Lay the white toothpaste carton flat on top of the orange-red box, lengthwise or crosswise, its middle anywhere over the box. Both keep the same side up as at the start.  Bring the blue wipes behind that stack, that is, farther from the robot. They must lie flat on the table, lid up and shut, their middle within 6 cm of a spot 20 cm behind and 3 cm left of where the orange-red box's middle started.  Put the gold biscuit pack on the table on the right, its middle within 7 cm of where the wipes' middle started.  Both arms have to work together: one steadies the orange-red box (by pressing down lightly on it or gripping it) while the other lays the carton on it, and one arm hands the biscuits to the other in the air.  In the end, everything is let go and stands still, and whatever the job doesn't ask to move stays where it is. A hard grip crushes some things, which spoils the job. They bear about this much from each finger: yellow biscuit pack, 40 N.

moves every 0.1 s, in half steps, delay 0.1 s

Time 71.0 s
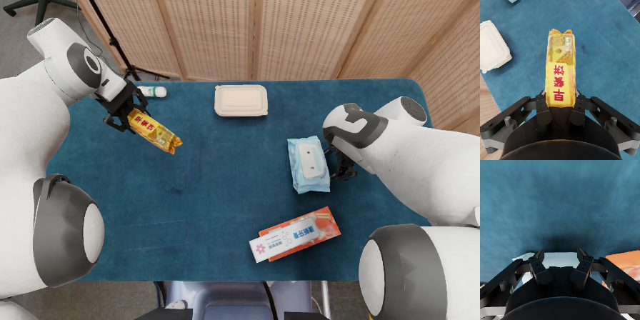C569 R572705326474597496513499401072e560565246 L428677352530594484445504417050e437571255

R402510485 L622434400490466503490
R417508487 L627456397493462504490
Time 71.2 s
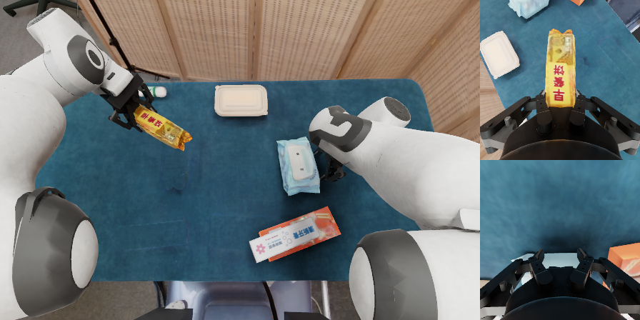C569 R564705325474596495515498401072e557565245 L437670349532594485450503413050e440565250

R440508490 L630474398495458503490
R455508492 L632484397497456502490
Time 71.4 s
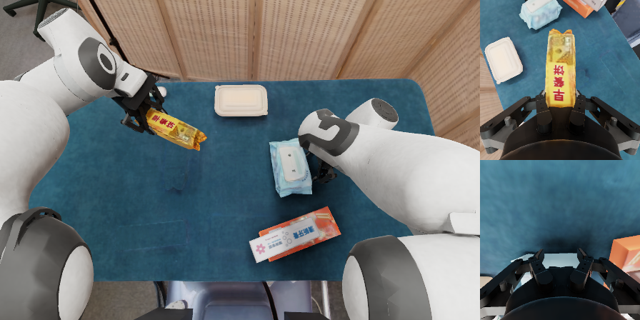C569 R559705324474597494515498401072e555564245 L447667345532594486458501409050e442561244

R471506494 L635488399498456501490
R479506496 L635488402497456499490
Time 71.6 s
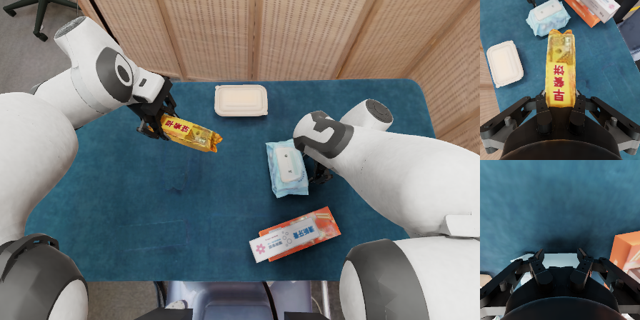C569 R556705324475597494516498401072e554564244 L457667340532594489467500406050e444557239

R501490502 L635486402499456498490
R522474505 L633484403499456498490
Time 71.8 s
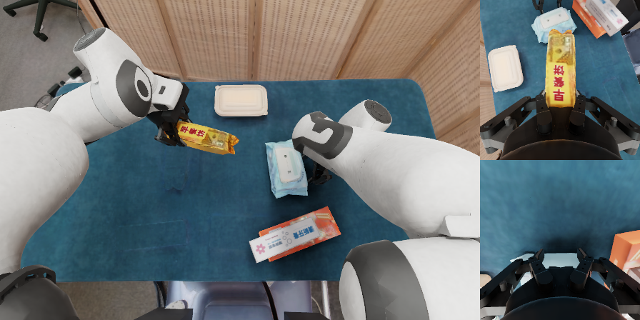C569 R556705323475597494515498401072e554564244 L468667336533594492477500403050e446554234

R530422507504502502500 L630484405499456498490
R535376507 L628486406499456498490
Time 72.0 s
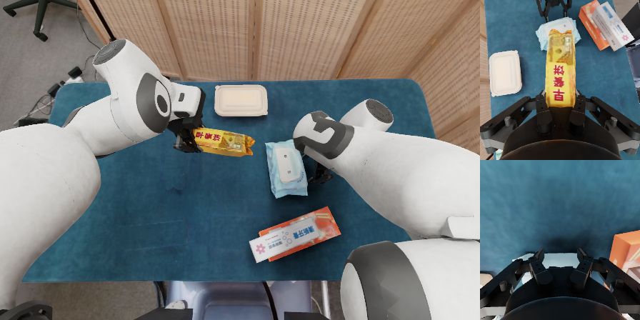C569 R557704324475597495515499401072e555563243 L478667331533594495487500401050e447552229

R519334500501502506513 L613486416499460498490
R501310497501502509513 L598488422499464498490
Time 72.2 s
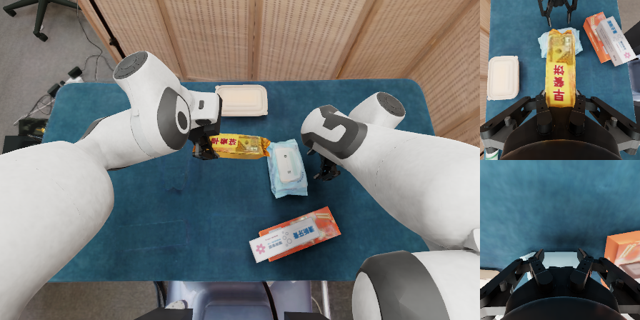C569 R561696325475597495515499401073e557560239 L489666326534594499497500400050e448550225

R467308492499502510510 L573488435499470498490
R441314487499500510500 L553488445499474498490
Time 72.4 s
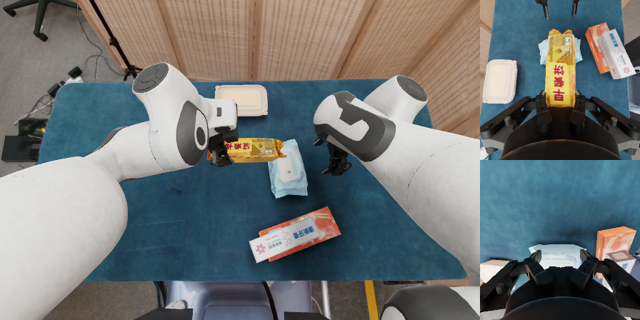C569 R562682325473596496515500401084e559554232 L498666323534594501504500400050e449549223

R406350484498500508500 L533488454499480498490
R379380482500500507500 L519490463499484498490
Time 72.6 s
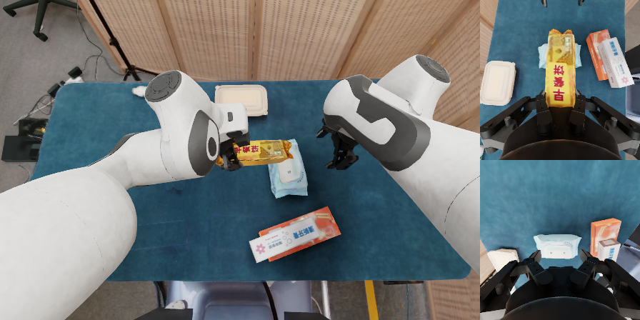C569 R559667324471595496514500401085e560550224 L502666320534594503510500400050e450549221

R370426483 L508490467499490498490
R373460483498498504500 L501490471499492498490
